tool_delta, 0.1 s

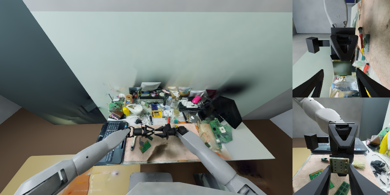R 78 668 252, -100 0 -4, -4 0 100, 29. L 53 661 258, 100 1 4, 0 100 -1, 55. Base. Camera 801, 0 72 69, 100 0 0

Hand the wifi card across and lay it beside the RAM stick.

R500500500500500500488 L502503505500500499501 B500500500
